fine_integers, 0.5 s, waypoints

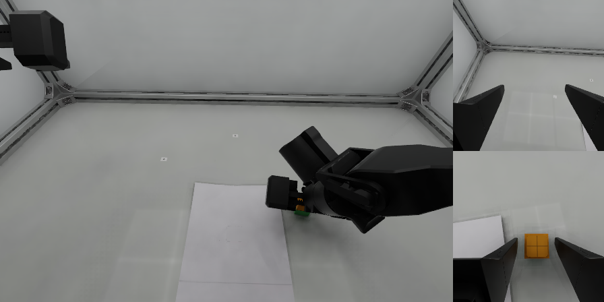R 275 -170 42, 48 -11 -87, -19 -98 2, 51. L 356 307 309, 76 4 -65, 5 -100 0, 86. Camera 42 11 439, 70 -1 -72, -1 -100 1
27503,-17031,4184,29663,-2775,7750,5134,35650,30711,30948,-28322,-765,-13094,8600

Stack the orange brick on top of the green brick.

23321,-18557,9920,29720,-2667,7777,5119,35650,30709,30947,-28323,-765,-13094,8600
